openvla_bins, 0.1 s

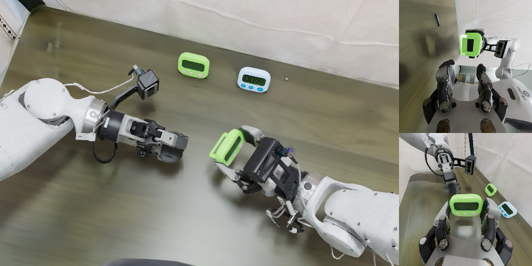R 55 27 903, -80 -47 36, 57 -80 21, 71. L -36 24 914, 96 29 6, 13 -24 -96, 49. Camera 1044, 0 -28 -96

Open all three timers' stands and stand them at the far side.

130 122 136 126 134 147 67 123 125 125 128 127 124 101
